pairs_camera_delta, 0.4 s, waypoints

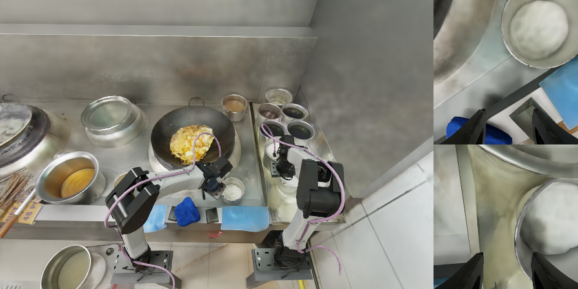R 296 145 920, 7 48 88, 100 1 -9, 38. L -12 197 855, 11 38 92, 82 49 -30, 37. Camera 917, 1 -64 -77

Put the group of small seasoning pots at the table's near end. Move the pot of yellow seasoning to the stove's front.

R: position x=-67 y=+4 z=-11 rotation rx=+3.2 ry=-4.0 rz=+4.0 grip=+1 | L: position x=-158 y=-11 z=-22 rotation rx=-1.1 ry=-3.9 rz=-2.5 grip=+1
